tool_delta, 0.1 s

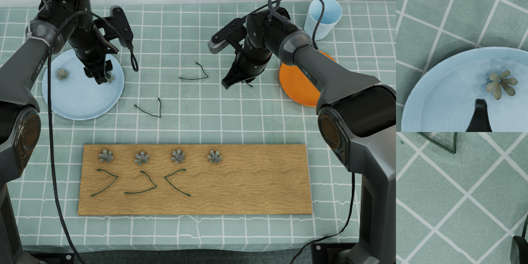R 115 811 422, -9 99 10, 74 0 67, 2. L -191 778 426, 7 100 3, 36 1 -93, 43. Camera 847, 2 94 34, 100 -2 0

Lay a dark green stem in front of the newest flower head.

R502503468499500500498 L500500500500500500500
